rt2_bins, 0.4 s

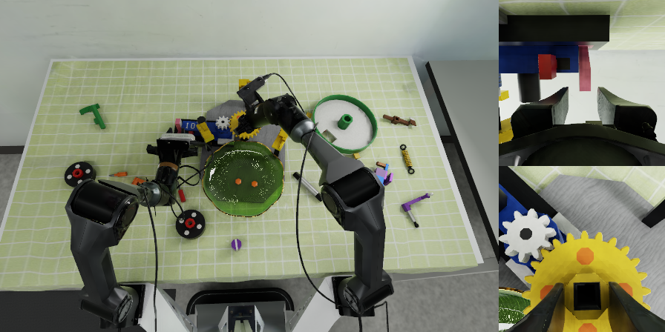R 483 -33 108, 39 32 -87, 64 -77 0, 30. L 462 177 85, 97 -7 -24, 8 100 0, 30. Camera -3 1 868, 41 -4 -91, -4 -100 3

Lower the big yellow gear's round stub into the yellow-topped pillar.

0 131 130 138 130 120 128 139 128 128 128 128 128 128 178
